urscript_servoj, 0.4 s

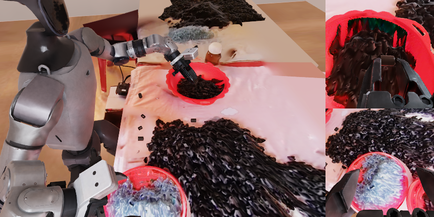R joints 14 -38 -65 -50 9 78 84, 169 -274 192, 74 30 -60, 37 -93 -1, 81. L joints -33 45 2 12 -13 45 -49, 371 210 91, 63 -45 -63, -56 -83 3, 19. Camera 233 -435 616, 2 69 -73, 100 -2 0
servoj([0.2510, -0.6603, -1.1396, -0.8741, 0.1573, 1.3676, 1.4695]) # right
rq_move(0) # right
servoj([-0.5835, 0.7777, 0.0337, 0.2136, -0.2316, 0.7895, -0.8537]) # left
rq_move(196) # left

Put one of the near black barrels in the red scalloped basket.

servoj([-0.7100, 0.7383, -0.0158, 0.4803, -0.1605, 0.7193, -0.8011]) # left
rq_move(136) # left
